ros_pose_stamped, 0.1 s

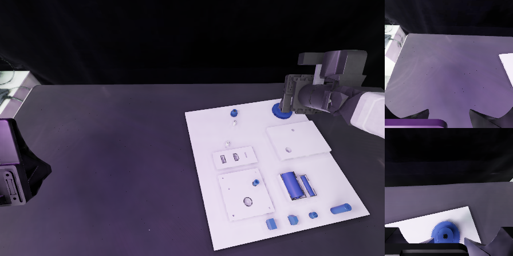R 558 -327 48, 74 -10 -66, -11 -99 2, 54. L 332 256 214, 74 2 -68, 1 -100 -2, 73. Camera 215 6 491, 55 -5 -84, -8 -100 1
right_pose: {position: {x: 0.5583, y: -0.3274, z: 0.0484}, orientation: {x: 0.911, y: -0.048, z: 0.408, w: 0.033}}
right_gripper: {position: 0.0539}
left_pose: {position: {x: 0.3323, y: 0.2557, z: 0.2137}, orientation: {x: -0.916, y: -0.001, z: -0.402, w: 0.013}}
left_gripper: {position: 0.0733}

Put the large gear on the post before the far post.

right_pose: {position: {x: 0.5650, y: -0.3299, z: 0.0534}, orientation: {x: 0.903, y: -0.064, z: 0.424, w: 0.030}}
right_gripper: {position: 0.0535}
left_pose: {position: {x: 0.3323, y: 0.2557, z: 0.2137}, orientation: {x: -0.916, y: -0.001, z: -0.401, w: 0.014}}
left_gripper: {position: 0.0739}
